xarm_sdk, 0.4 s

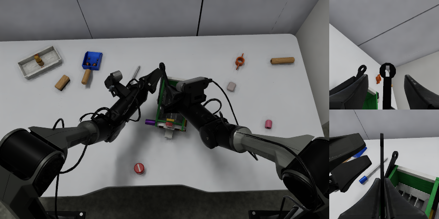R 380 -14 148, 77 51 -37, 41 -85 -32, 5. L 416 38 169, 81 -59 -9, -20 -41 89, 53. Camera 9 2 853, 40 0 -92, -1 -100 -1
right.set_servo_cartesian([380.4, -13.9, 148.0, -139.5, -60.6, -11.0])
right.set_gripper_position(41)
left.set_servo_cartesian([415.7, 37.6, 169.3, 95.9, -26.4, 51.3])
left.set_gripper_position(448)

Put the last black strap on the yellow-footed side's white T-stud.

right.set_servo_cartesian([380.5, -14.2, 147.9, -139.4, -60.6, -11.0])
right.set_gripper_position(0)
left.set_servo_cartesian([436.9, 21.2, 169.1, 96.1, -27.6, 50.7])
left.set_gripper_position(450)
